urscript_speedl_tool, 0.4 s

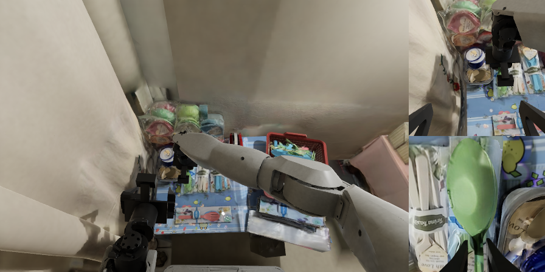R -91 827 392, 0 100 0, -100 0 5, 18. L -156 560 197, -4 58 82, 99 12 -3, 88. Base. Camera 889, -2 83 56, 100 2 0

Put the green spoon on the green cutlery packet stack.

speedl(in_tool([0.004, 0.002, 0.009, 0.00, 0.00, -0.01]), a=5) # right
rq_move(255) # right
speedl(in_tool([0.000, 0.000, 0.000, 0.00, 0.00, 0.00]), a=5) # left
rq_move(6) # left
set_base([0.000, 0.000, 0.000])
